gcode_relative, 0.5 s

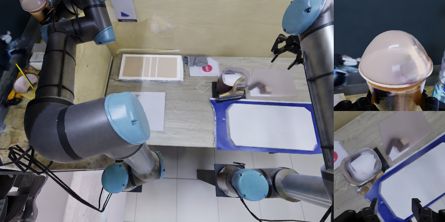R 458 -381 385, -7 -3 -100, -56 -83 7, 60. L 599 564 459, 12 89 -44, 99 -13 -1, 71. Camera 51 46 894, 35 4 -94, 4 -100 -2

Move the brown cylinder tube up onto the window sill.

T1 G91 G1 X0.0 Y0.0 Z0.0 A0.0 B0.0 C0.0 S60.1
T2 G91 G1 X0.3 Y0.3 Z-8.8 A0.0 B0.0 C0.0 S30.6
